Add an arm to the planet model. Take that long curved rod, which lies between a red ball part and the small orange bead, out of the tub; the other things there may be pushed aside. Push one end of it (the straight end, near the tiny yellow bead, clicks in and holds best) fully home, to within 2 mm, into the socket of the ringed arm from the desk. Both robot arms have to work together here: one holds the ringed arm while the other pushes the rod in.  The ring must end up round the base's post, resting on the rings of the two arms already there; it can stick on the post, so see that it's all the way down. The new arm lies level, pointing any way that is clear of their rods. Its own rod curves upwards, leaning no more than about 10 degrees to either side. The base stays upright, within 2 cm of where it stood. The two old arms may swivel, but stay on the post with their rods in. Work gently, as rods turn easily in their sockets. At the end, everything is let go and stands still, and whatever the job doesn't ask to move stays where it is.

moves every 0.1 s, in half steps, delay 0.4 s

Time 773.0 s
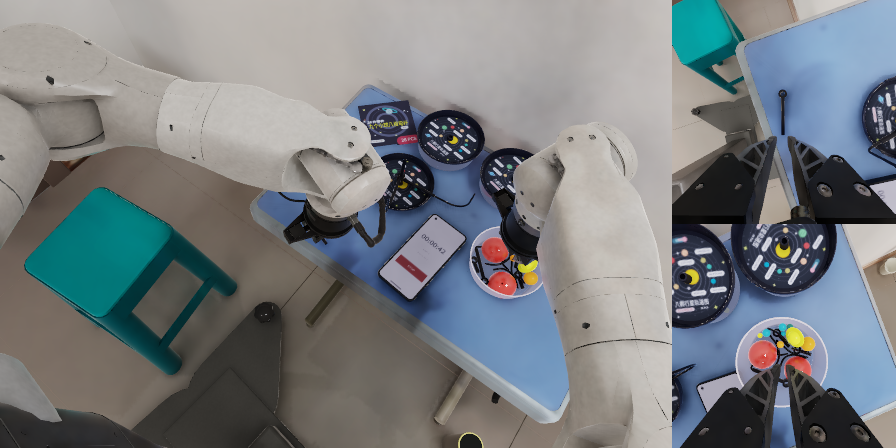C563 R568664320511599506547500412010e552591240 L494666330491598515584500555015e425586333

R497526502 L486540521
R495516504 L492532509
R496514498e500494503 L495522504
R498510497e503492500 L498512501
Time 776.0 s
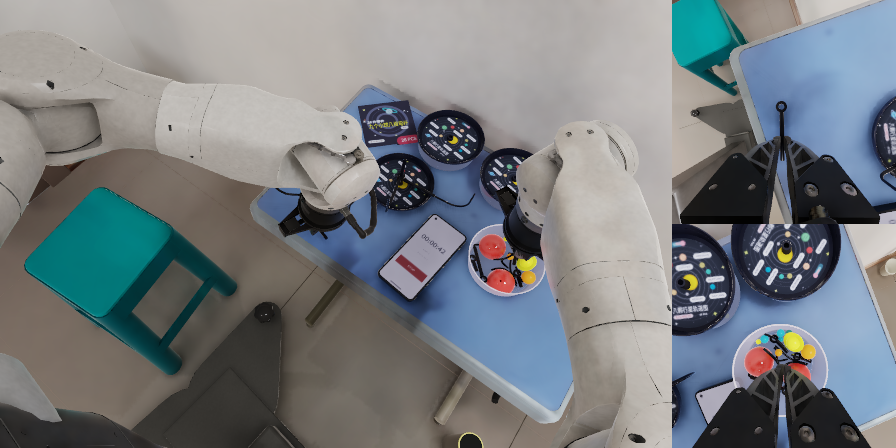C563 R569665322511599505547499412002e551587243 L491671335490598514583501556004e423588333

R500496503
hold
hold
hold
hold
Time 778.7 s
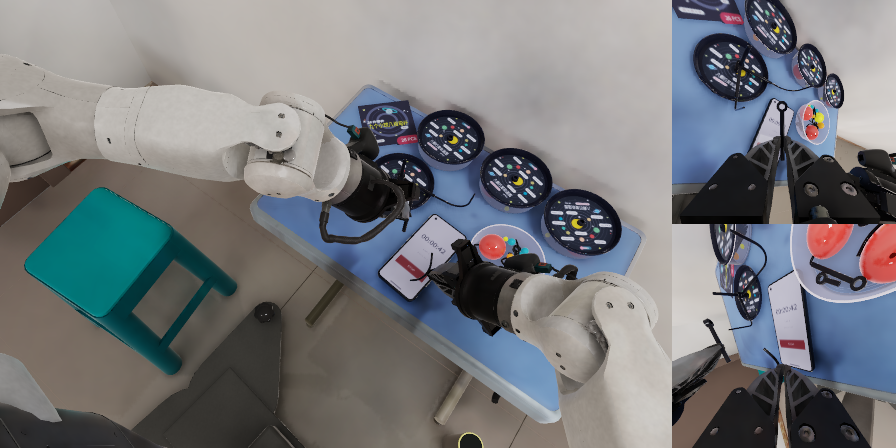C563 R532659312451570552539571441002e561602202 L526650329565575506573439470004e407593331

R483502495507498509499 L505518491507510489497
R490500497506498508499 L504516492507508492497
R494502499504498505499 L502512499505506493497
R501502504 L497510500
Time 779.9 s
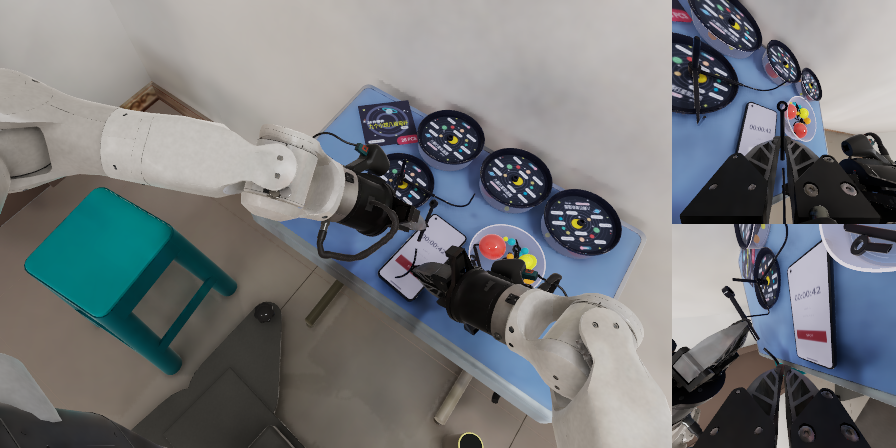C563 R526658313440556557531582452002e559605200 L532653327578562503556432453004e406596330

R501500507502502506499
R500498516507502512499
R499500511505500509499
R503500508
R505498509
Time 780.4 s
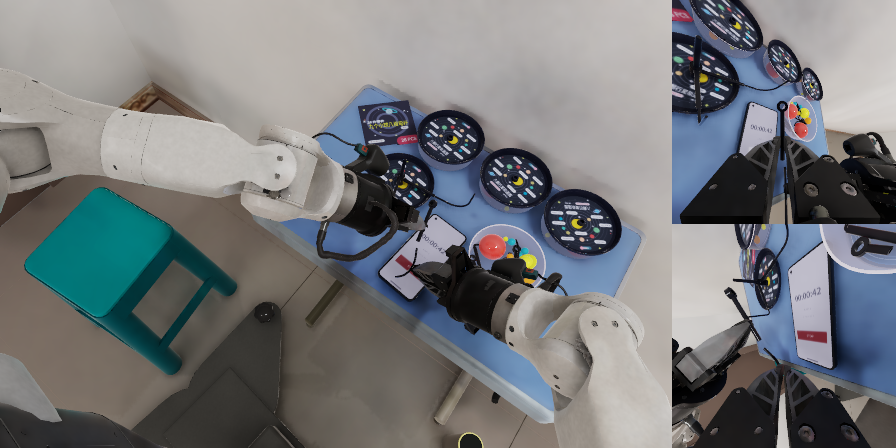C563 R526657313440555558530583453002e559604201 L532653327578562503556432453004e406596330

R503498508
R504500505
R500498503491512507499e509486498
R495492504481524515499e508484491
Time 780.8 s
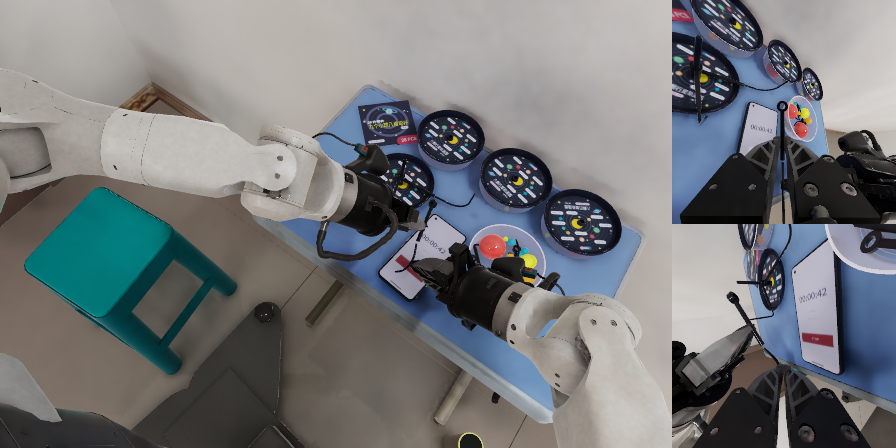C563 R526657315438551559526585454002e559606202 L532653327578562503556432453004e406596330

R494490502477526516499
R492488503478526517499
R495492504487514510499
R498496501
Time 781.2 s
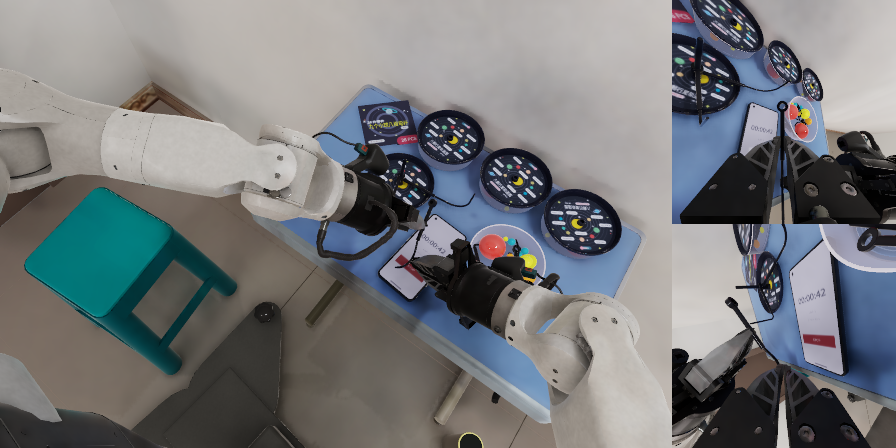C563 R526657316439551561519584449002e559605202 L532653327578562503556432453004e406596330

hold
hold
hold
R503500500508492494499
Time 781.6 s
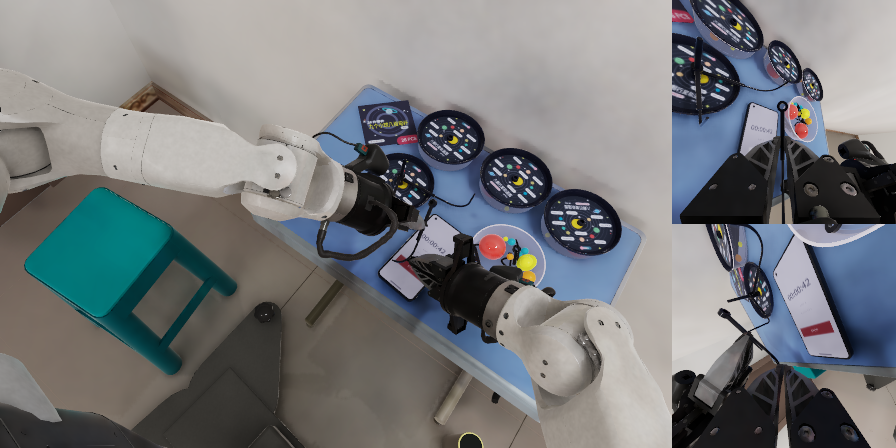C563 R525656316443553562504578437002e560603200 L532653327578562503556432453004e406596330

R502502499514484489499
R503504498517482489499
R503506498517484489499
R503506498516484488499
R502506496516482488499
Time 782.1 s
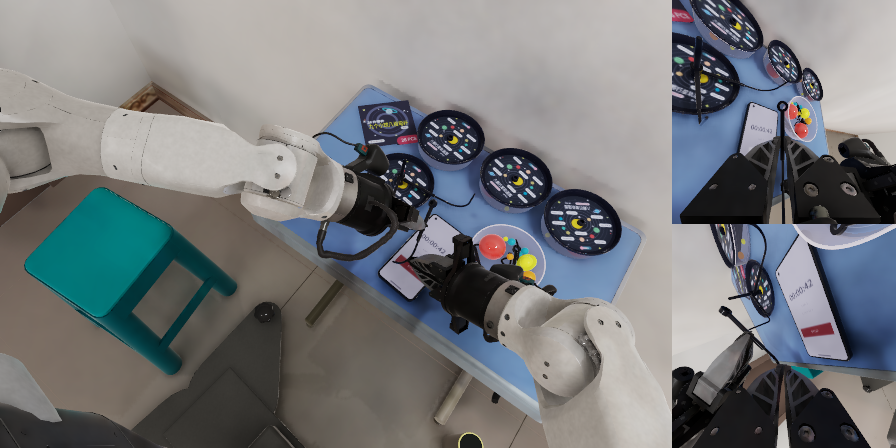C563 R525656316442553562509580440002e560603201 L532653327578562503556432453004e406596330

R501502502511490494499
R505502506
R502502506
R504502505
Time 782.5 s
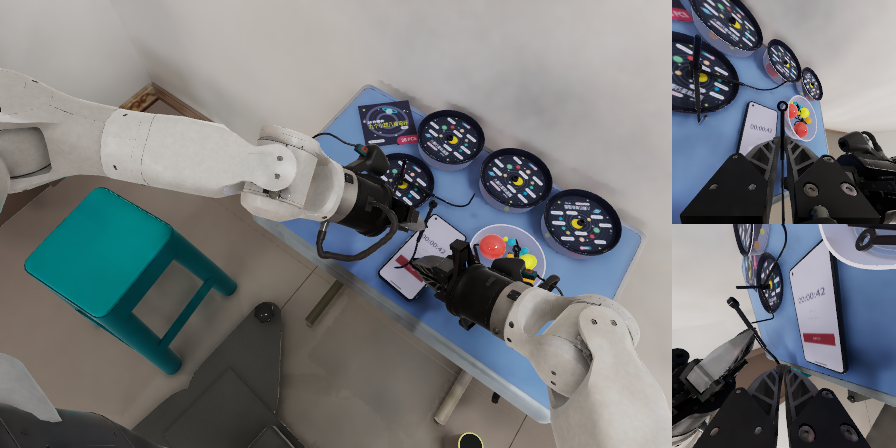C563 R526657315439551560524585453002e560604202 L532653327578562503556432453004e406596330

R500496503491512507499
R497492502481522515499
R494492502478526517499
R494492502478526517499
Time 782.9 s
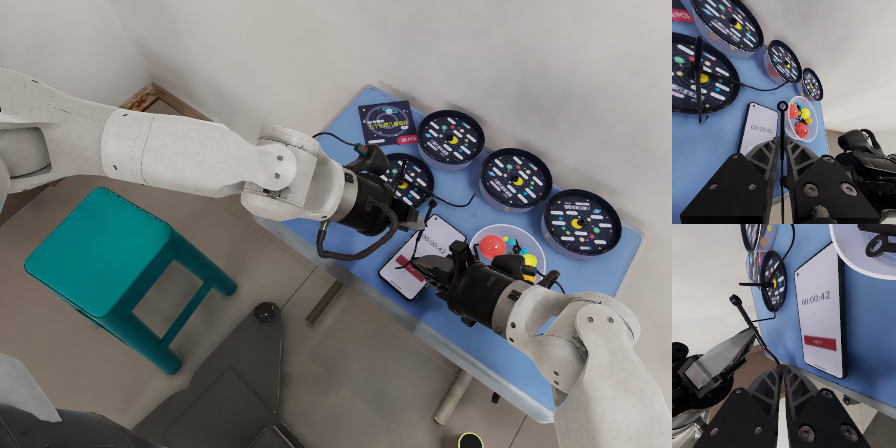C563 R526657316438550560526586456002e559605202 L532653327578562503556432453004e406596330

R494496499486514508499
R499500498
hold
hold
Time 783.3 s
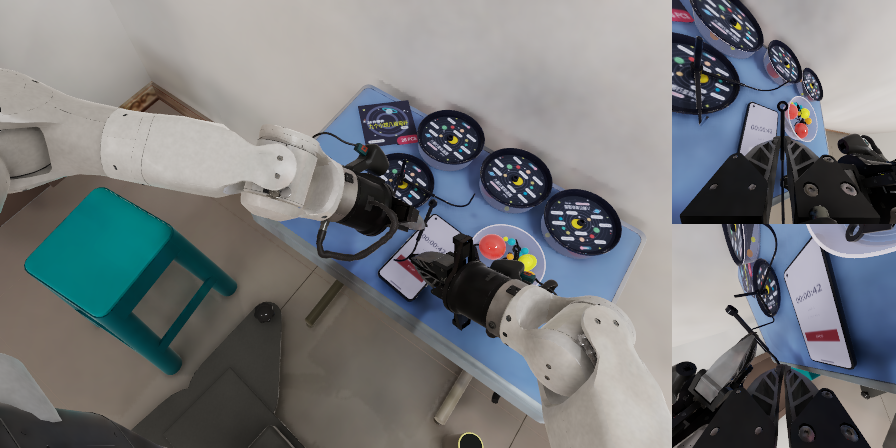C563 R526656317441551563511582444002e560604201 L532653327578562503556432453004e406596330

hold
hold
R501502502503500500499
R501500504
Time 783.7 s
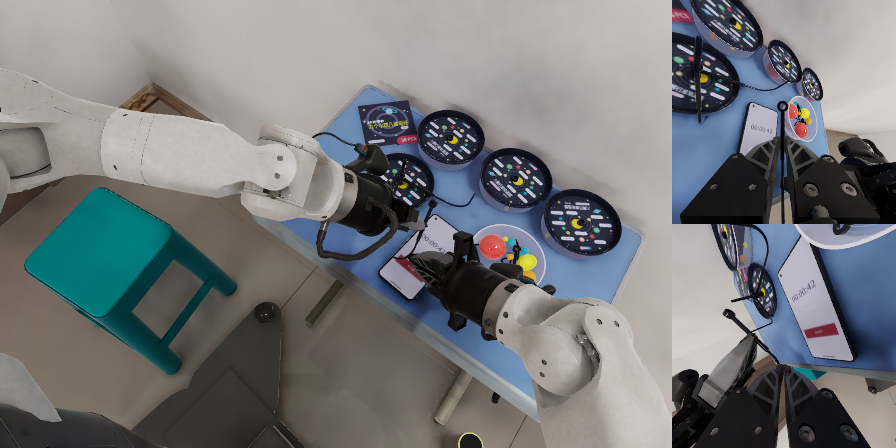C563 R525655317443552563505579439002e560604201 L532653327578562503556432453004e406596330

R503500508
R503498508
R505498506e491518502
R504498505e491518502
R502498503
hold
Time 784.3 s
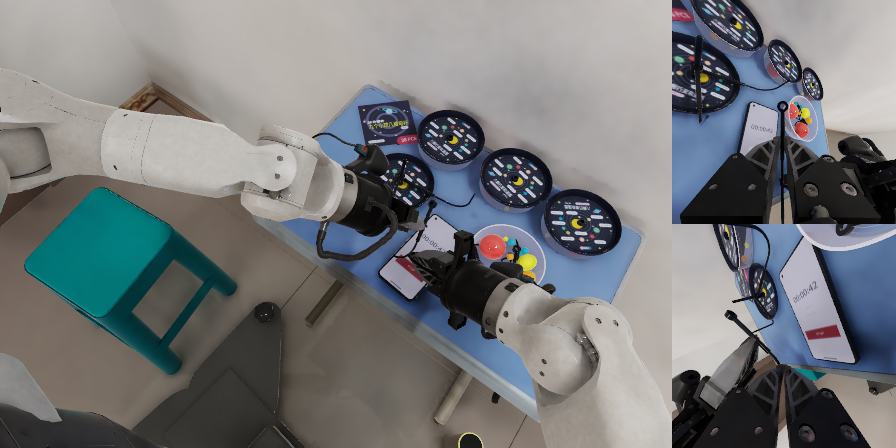C563 R525655318443552564504580440002e560604201 L532653327578563503556432453004e406596330

hold
R501498502502500499515
R501500502500500500515
R501498502500500500512
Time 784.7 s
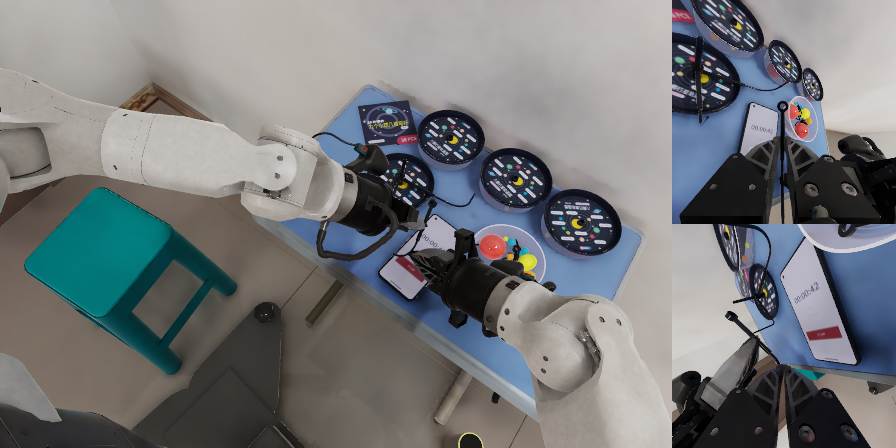C563 R526655318443552564504580440002e559606201 L532653327578562503556432453004e406596330

hold
hold
hold
hold
hold
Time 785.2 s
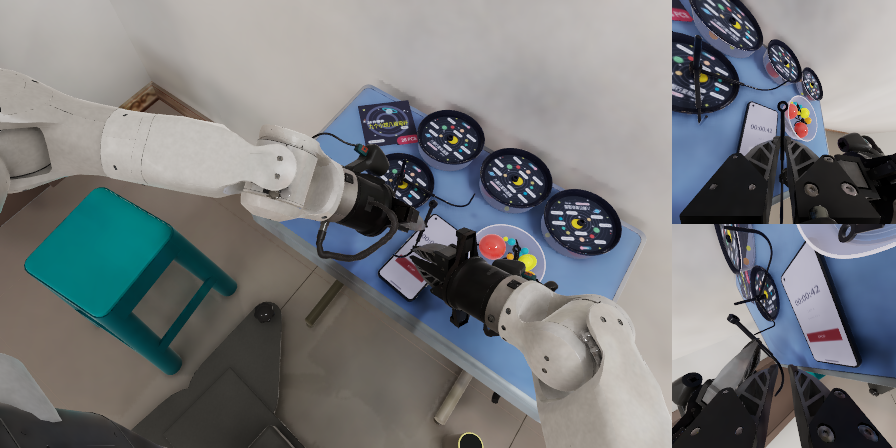C563 R526655319443552564504580440016e559606201 L532653327578562503556432453004e406596330

hold
R512488483
R528476468
R540468461 L493498513510508513496
R539466462 L484496525519516524496
R523480477e499500476 L483488539524520524496
R508494494e493512491 L479492542523520525496
L479490544520520525496
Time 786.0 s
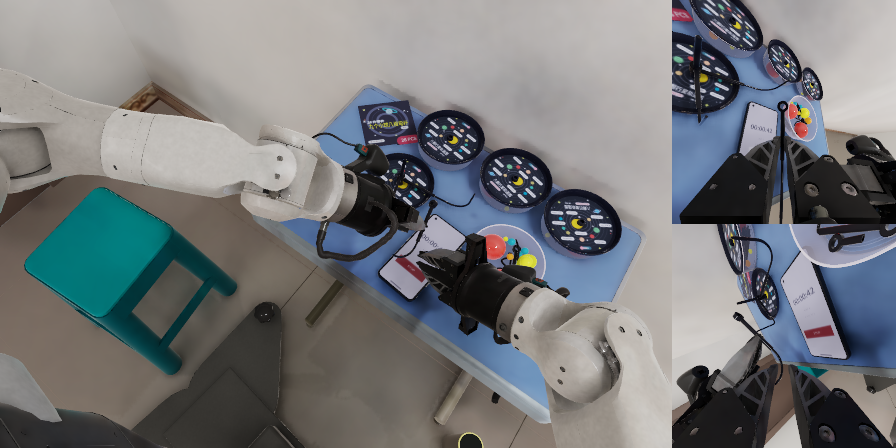C563 R529652314443552564505580440016e560604198 L531654327577564503557434451004e406596330

L477486546520522525496
L472488552520524525496
L472488555519524524496
L472490555517524525496e521480504
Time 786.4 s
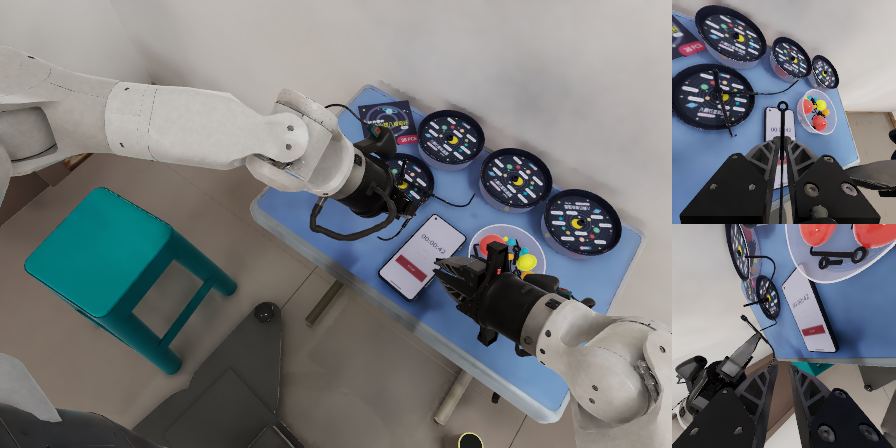C563 R533648311443552564505580440016e560603194 L527653333564577502559453434004e409590332

L474490554514526524496
Re492514499 L476490554511526524496
Re492516499 L477492551511522524496
L486496531508514514496e524456504
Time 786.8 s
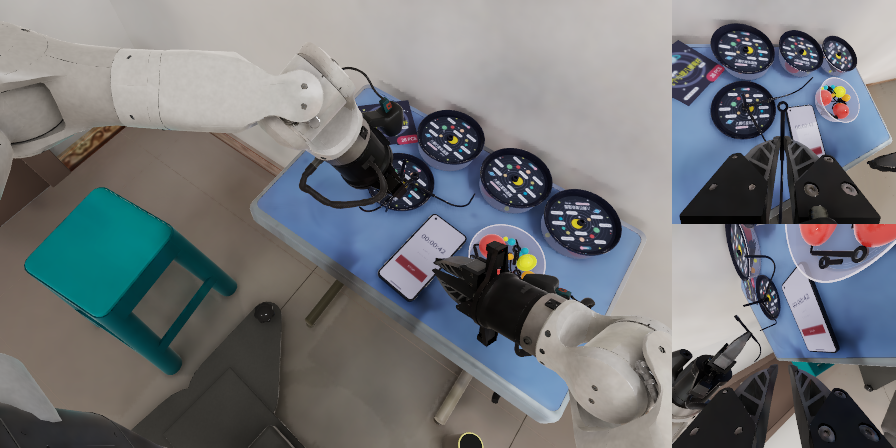C563 R533648311443552564505580440016e560603193 L522651341551586503553471421004e413585334

L488496527507512512496
L487500528507516515496
L489496529507516515496e542428495
L490496526506510511496
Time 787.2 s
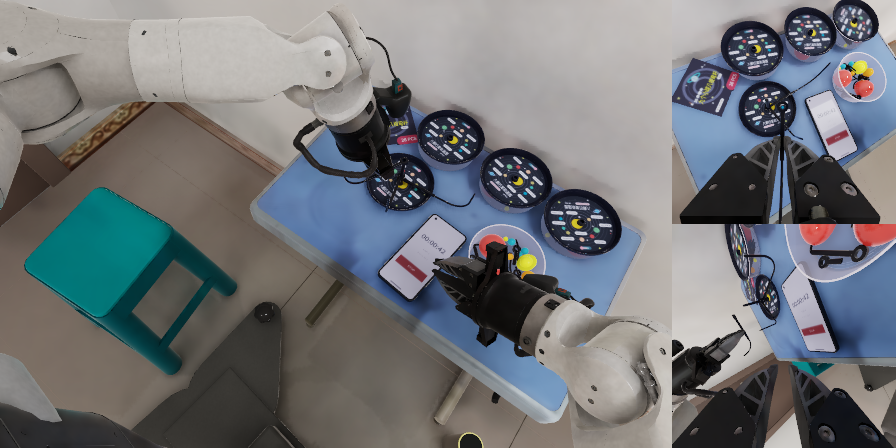C563 R533649311443552564505580440016e559605193 L517650351535594502540487409004e419579335

Re492516499 L495498522505508509496
Re490516500 L496506514503510510496e534468491
L498506514503510510496
L496504518505510509496
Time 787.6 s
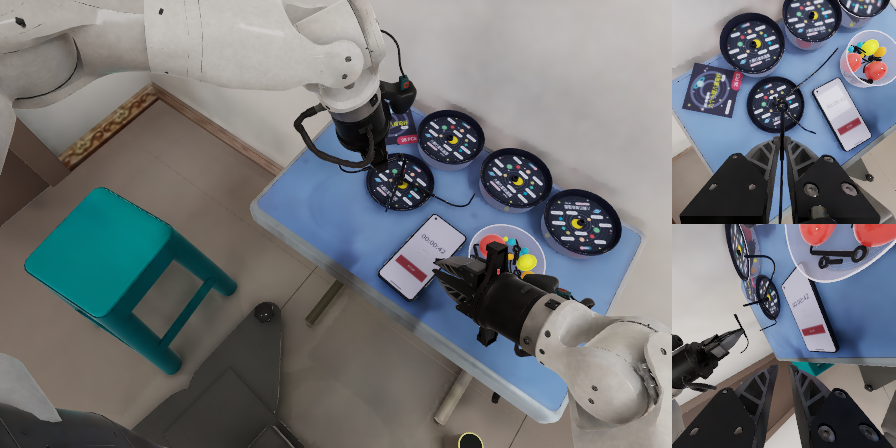C563 R533648311443552564505580440016e559605193 L515650355526597502530494405004e426567334

L497506515503510510496
L497504510503508508496e531474488
L499498508
L498496507
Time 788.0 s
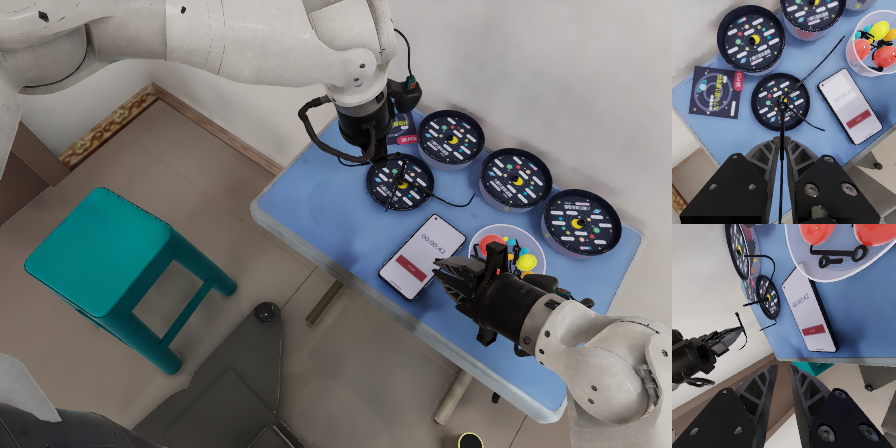C563 R533648311443552564505580440016e558607193 L514651357519598502523497403004e432562333

hold
hold
hold
L511504501
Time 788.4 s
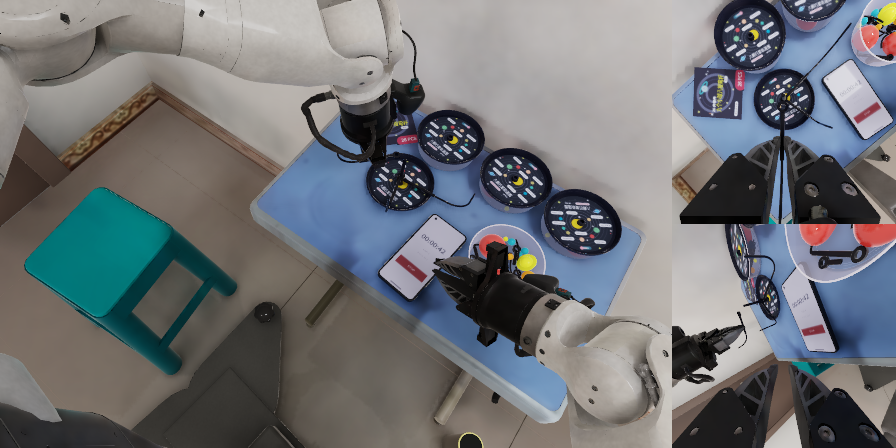C563 R533649311443552564505580440016e558607193 L513652359515599503519500402004e436559331

L520508502
L521510501498498501496
L515508503e536486484
L508508501e530478484
L499506508
